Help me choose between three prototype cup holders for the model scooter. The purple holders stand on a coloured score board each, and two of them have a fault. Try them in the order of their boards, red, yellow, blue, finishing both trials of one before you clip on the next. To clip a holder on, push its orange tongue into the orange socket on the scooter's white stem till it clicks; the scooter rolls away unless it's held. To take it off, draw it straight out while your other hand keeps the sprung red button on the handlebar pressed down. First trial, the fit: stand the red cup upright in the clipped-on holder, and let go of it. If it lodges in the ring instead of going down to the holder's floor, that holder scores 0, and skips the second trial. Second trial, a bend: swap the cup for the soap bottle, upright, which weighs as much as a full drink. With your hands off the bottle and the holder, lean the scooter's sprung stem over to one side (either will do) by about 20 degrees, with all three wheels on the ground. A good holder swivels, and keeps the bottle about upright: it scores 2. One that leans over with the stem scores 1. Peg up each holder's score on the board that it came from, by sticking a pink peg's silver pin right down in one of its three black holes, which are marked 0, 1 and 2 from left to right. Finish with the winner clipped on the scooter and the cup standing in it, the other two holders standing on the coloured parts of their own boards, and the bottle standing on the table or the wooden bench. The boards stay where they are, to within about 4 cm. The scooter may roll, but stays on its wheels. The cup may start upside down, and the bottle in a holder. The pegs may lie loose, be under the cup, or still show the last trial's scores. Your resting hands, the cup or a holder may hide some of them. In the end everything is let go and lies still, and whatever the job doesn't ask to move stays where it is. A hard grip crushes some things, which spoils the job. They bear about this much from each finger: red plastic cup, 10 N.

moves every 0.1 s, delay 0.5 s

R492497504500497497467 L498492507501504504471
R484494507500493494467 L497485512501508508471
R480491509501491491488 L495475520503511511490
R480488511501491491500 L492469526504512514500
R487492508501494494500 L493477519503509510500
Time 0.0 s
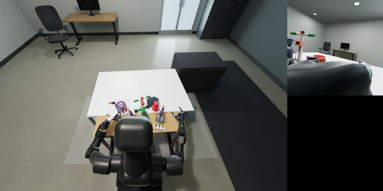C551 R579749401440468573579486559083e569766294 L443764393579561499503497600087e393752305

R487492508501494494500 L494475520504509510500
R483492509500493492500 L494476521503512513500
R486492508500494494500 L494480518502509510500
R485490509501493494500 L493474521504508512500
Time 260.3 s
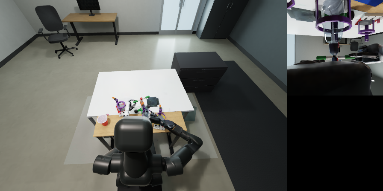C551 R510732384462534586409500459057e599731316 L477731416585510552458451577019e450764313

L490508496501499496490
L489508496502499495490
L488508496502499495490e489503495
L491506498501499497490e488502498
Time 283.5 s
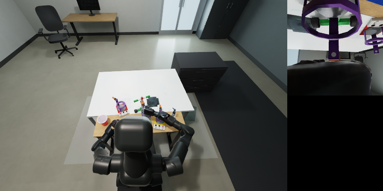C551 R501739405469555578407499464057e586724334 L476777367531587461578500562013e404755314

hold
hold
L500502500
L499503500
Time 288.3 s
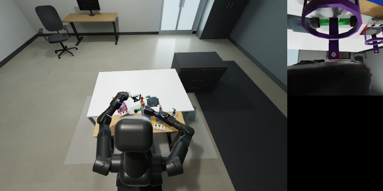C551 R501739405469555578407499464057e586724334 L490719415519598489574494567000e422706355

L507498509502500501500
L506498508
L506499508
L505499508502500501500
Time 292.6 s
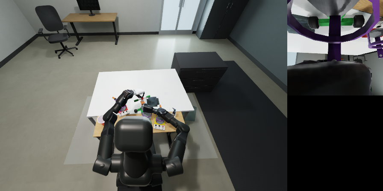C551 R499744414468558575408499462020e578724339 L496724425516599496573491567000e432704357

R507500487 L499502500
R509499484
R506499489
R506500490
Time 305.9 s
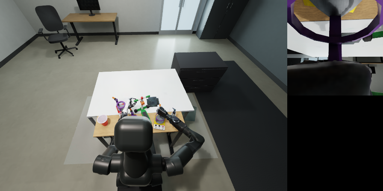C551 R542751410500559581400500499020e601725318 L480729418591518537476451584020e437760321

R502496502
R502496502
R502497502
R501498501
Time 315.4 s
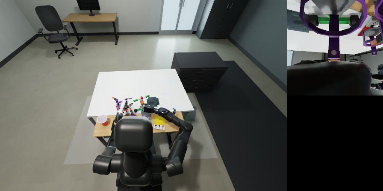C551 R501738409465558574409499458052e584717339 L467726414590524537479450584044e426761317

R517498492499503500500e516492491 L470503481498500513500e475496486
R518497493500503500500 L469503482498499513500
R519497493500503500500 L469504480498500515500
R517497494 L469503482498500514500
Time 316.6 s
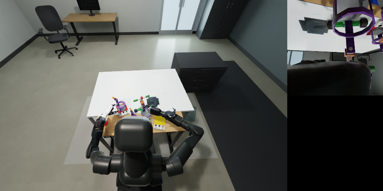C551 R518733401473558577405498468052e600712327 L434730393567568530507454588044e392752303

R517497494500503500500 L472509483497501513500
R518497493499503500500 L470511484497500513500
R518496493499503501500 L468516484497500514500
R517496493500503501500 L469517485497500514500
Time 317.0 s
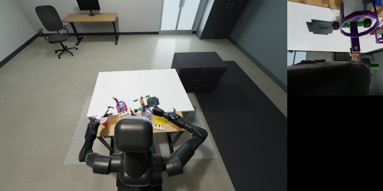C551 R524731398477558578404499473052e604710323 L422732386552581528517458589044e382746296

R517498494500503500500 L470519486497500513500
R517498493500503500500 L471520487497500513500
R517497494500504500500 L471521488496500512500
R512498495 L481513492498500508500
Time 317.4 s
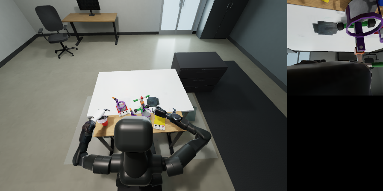C551 R530729396479558579403498476052e608708319 L413735381539588526524463590044e377742290

R509499496 L484510494499500507500
R508499496499501500500 L486510494499500507500
R508499496 L485510494498500506500
R506498496500501500500 L488508495499500505500
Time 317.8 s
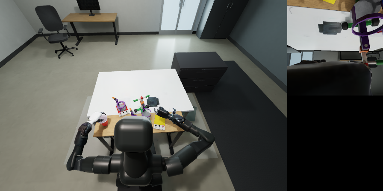C551 R536728394482558580402498480052e611706314 L401744376523595522531472591044e372738283

R505499497 L490506496500500504500
R503499497 L492505497500500504500e492488493
R503500498 L492505497499500504500e491485494
R503499497500501501500 L492506496498500504500
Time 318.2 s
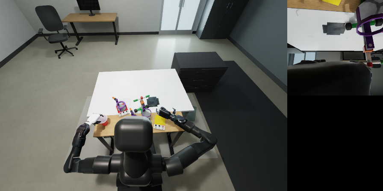C551 R539727393484558580402498482052e613704311 L397747375516597520533475591044e371736280

R503499497 L492506497499500503500
R502500497 L494505497500500503500
R502500499 L497503498e496492497
Le496492498
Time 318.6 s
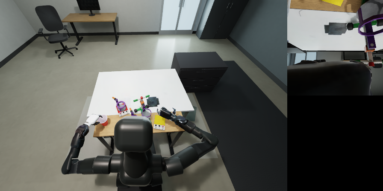C551 R541727392485558580401498483052e614704310 L394749374511597521535477591044e369734278

hold
hold
hold
hold
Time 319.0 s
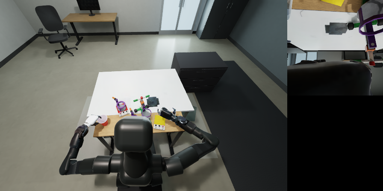C551 R541726391485558580401497484052e614703309 L392750373508598520535478591044e368732277

L500510500
L500521500
L500527499
L502528498e502503498
L502518499e498496499
L500509498498501500460
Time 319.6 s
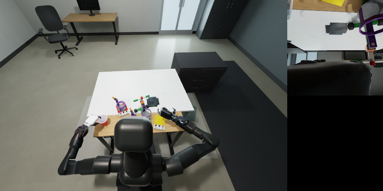C551 R541726391485558580401497484052e614703309 L391752373507598521535478591044e367731276

L498501500499500501460
L498499501500500501485
hold
hold
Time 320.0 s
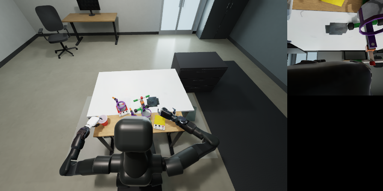C551 R541726391485558580401497484052e614703309 L392760373508598520535478591044e368733275

hold
L500491500
L500483500
L500478501
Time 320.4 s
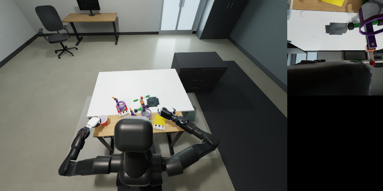C551 R541726391485558580401497484052e614703309 L391760373507598520535479591005e367731275

L500478501
L500486501
L500494501e496492501
Le497494500
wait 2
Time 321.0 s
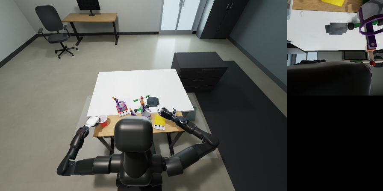C551 R541726391485558580401497484052e614703309 L391754373507598520535479591005e366728275

hold
hold
hold
hold
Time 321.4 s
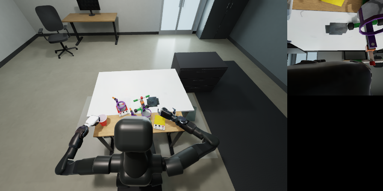C551 R541726391485558580401497484052e614703309 L391753373506598519535480591005e365726276

L512492502500504499500
L524485504500507499500
L538476507501512500500
L545471509501514500500
L549467511502516500500
L549466512502516500500
L550466512502516500500
L551465512503516500500e506489545
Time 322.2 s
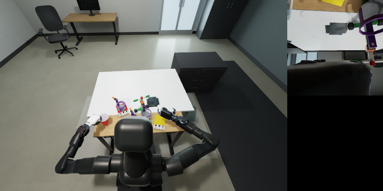C551 R541726391485558580401497484052e614703309 L399748374510598519542479588005e365725280

L552465512503516500500e509489547
L551465512503516500500
L552465513503516499500
L552465512502516499500
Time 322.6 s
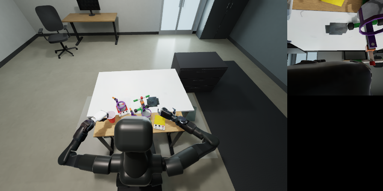C551 R541726391485558580401497484052e614703309 L420735377515597516561478576005e366722296

L546471511502513499500
L541475510503510499500
L538480508502509499500
L524488505500506500500
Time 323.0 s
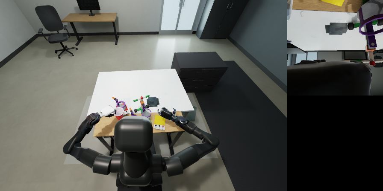C551 R541726391485558580401497484052e614703309 L438725380519597515574476563005e371719310

L525493507500503500500
L531496509501502500500
L539498509
L526498505
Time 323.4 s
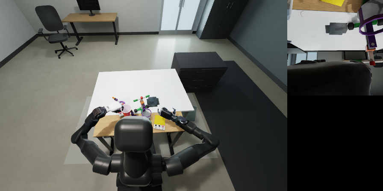C551 R541726391485558580401497484052e614703309 L455715383523596514583473550005e380717326

L525502505501500500500
L529507508501496500500
L538510508500496499500
L541512506500497499500
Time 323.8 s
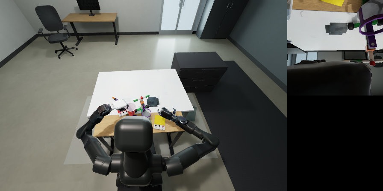C551 R541726391485558580401497484052e614703309 L466714385524596513584472547005e387717334

L539513507501495499500
L536514506501495499500
L526509502
L522507502501499499500
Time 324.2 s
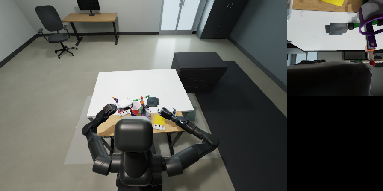C551 R541726391485558580401497484053e614703309 L476716389523596515580472553005e396720339

L519506505501497499500e528519504
L517506504500497500500e530521503
L517507501499498499500
L513507501
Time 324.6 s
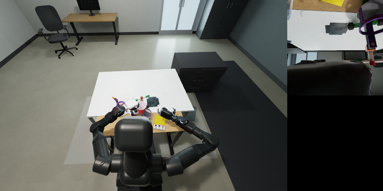C551 R541726391485558580401497484053e614703309 L488721390523596517577471557005e407725343

L509506502499498500500
L508506503e521515498
L508505502500498500500e523518497
L510505501
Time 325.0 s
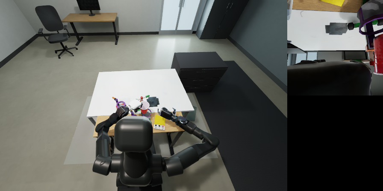C551 R541726391485558580401497484053e614703309 L494722392524595520574469559005e414729344

L509506501
L504504502
L501503501e508506498
Le507505498
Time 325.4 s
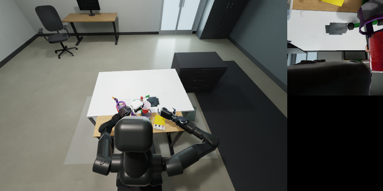C551 R541726391485558580401497484053e614703309 L496723393523595521572468562005e419732344

L501502500
L500502500
L500502500
hold
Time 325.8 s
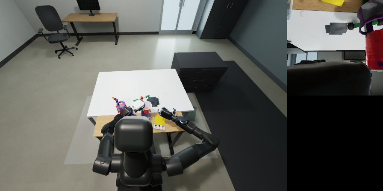C551 R541726391485558580401497484053e614703309 L498724393524595521572468562005e423735344

hold
hold
hold
hold
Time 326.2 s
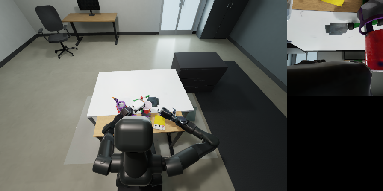C551 R541726391485558580401497484053e614703309 L498724393524595521572468562005e424736343

L498506498
L497513496
L497519497
L499520499e504519486
L501527500e507522484
L503534499498500500500
L502535499
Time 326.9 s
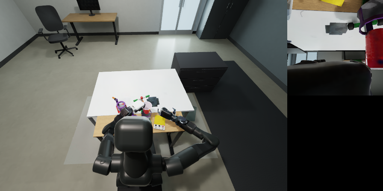C551 R541726391485558580401497484053e614703309 L498727393523595520572470563005e424738342

L501531499
L501522500
L501517499
L501509499500500500540
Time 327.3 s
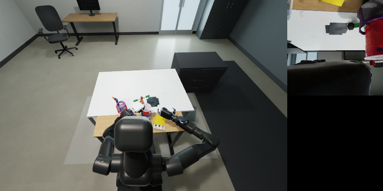C551 R541726391485558580401497484053e614703309 L498736393522595521572470562005e425744337

L501503499500500500540
L501500500500500500527
L501499500500500500513
L501499500500500499507
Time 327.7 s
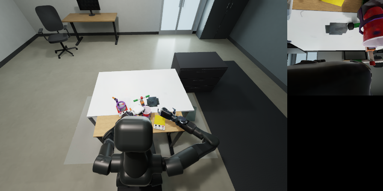C551 R541726391485558580401497484053e614703309 L498746393522596519572471563011e424748333

hold
hold
hold
L501489500
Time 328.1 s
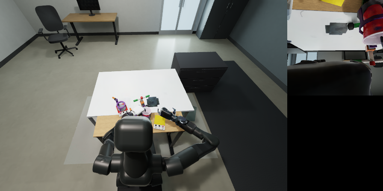C551 R541726391485558580401497484053e614703309 L498746393522596519572471563043e424749332

L500479500
L500474500
L500473501
L499483501
L499492500
L499498499
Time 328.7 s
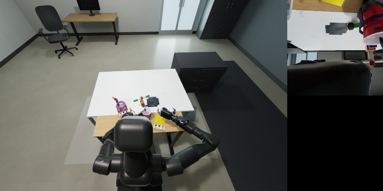C551 R541726391485558580401497484053e614703309 L498744393522596519572471563044e425748333

hold
hold
L486497497
L473494495
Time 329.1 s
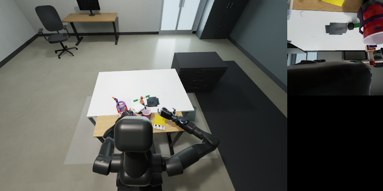C551 R541726391485558580401497484053e614703309 L499737393523595520572470562044e425745337

L462492495501498501500
L460493494
L463493494
L462493495500498501500
L461493494
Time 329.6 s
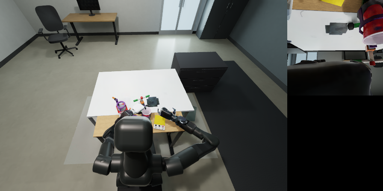C551 R541726391485558580401497484053e614703309 L493735391523595519572470563044e421744336

L461492494501498501500
L461493494
L460493493500498501500
L461493494500497501500e464486483
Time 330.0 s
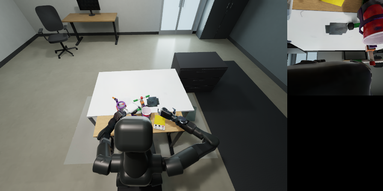C551 R541726391485558580401497484053e614703309 L481732390523595519571470563044e411743333

L461493494501497501500e464484481
L460493494
L463493494
L475495497
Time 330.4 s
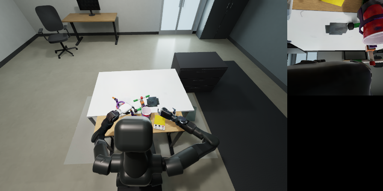C551 R541726391485558580401497484053e614703309 L467729387523595520570470564044e400740328

L480496498500498501500
L482497497
L482497497
L484497499
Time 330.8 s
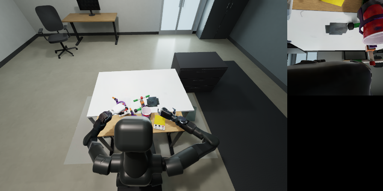C551 R541726391485558580401497484053e614703309 L452726385521595521569470566044e388735322

L487497499
L490498499
L491498499
L491498499500499500500
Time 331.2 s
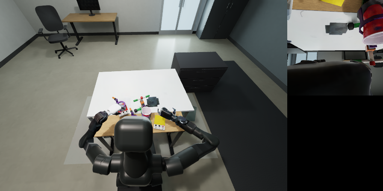C551 R541726391485558580401497484053e614703309 L446725384521596521569471566044e383733319

L491498499
L492498500
L495499500
L497499500
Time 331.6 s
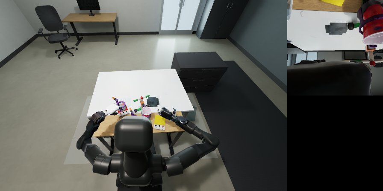C551 R541726391485558580401497484053e614703309 L443724383521596520569471566044e381732317

hold
hold
hold
hold
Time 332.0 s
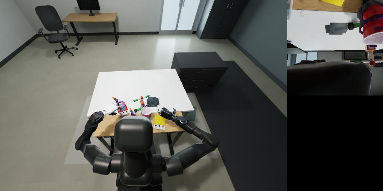C551 R541726391485558580401497484053e614703309 L440723383520596520568471567044e380731315

hold
hold
hold
hold
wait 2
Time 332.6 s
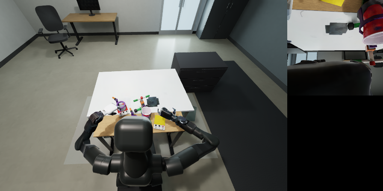C551 R541726391485558580401497484053e614703309 L440723383520596521568471567044e379731315

hold
hold
hold
hold
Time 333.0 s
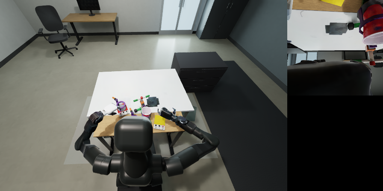C551 R541726391485558580401497484053e614703309 L440723383520596521568471567044e379731315

hold
hold
hold
